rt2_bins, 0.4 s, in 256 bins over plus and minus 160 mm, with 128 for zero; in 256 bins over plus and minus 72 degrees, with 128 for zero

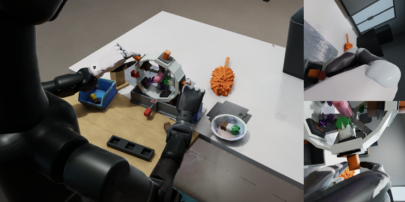R 576 -88 148, 81 56 -16, 27 -11 96, 21, tips -14 91 166, -12 129 173, -20 99 121, -39 101 117, -57 106 111. L 548 120 204, 84 -49 -25, -1 -48 88, 36, tips 8 97 164, 7 153 176, 24 114 117, 31 107 108, 55 106 110. Camera -214 -485 834, 62 44 -65, 57 -82 -2

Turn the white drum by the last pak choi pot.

0 128 130 135 121 128 128 255 128 128 128 128 128 128 128 128 128 128 128 128 128 128 128 110 139 135 140 132 130 127 128 128 128 128 128 128 128 128 128 128 128 128 128 128 128
